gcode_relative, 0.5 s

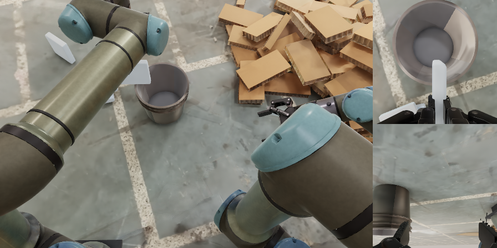R 380 -247 202, 0 84 -54, -100 0 0, 87. L 573 151 287, -3 0 -100, -100 0 3, 12. Camera -4 -18 1017, 44 0 -90, -1 -100 0

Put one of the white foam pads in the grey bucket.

T2 G91 G1 X-21.6 Y-53.4 Z-3.4 A0.2 B0.2 C0.0 S0.4
